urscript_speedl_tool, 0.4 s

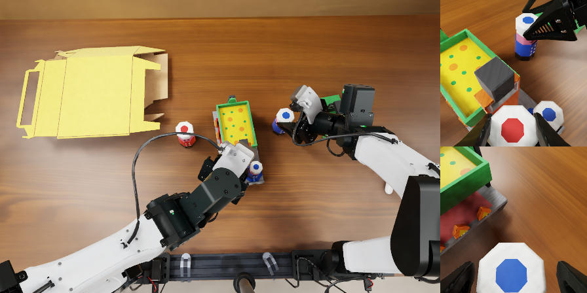R 181 704 313, -64 62 47, 60 1 80, 64. L 46 642 173, 48 55 68, 82 0 -58, 31. Camera 791, 0 95 31, 100 0 0

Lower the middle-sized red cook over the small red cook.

speedl(in_tool([0.000, 0.000, 0.000, 0.00, 0.00, 0.00]), a=5) # right
rq_move(84) # right
speedl(in_tool([0.009, 0.003, 0.009, -0.01, 0.08, -0.03]), a=5) # left
rq_move(201) # left
